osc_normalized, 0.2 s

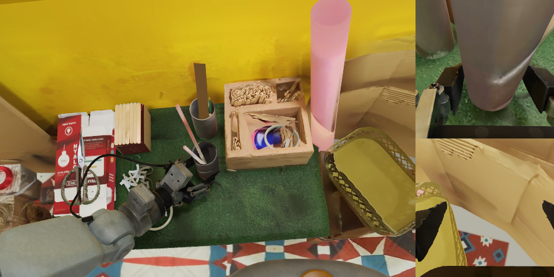R 405 -337 136, 76 21 -62, 25 -97 -2, 92. L 387 247 39, 62 -61 -49, -70 -72 1, 55. Camera 149 182 873, 34 8 -94, 3 -100 -7

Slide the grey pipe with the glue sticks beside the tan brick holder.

[0.000, 0.000, 0.000, 0.000, 0.000, 0.000, -1.00, 0.077, 0.006, -0.001, 0.001, -0.001, -0.003, -0.10]
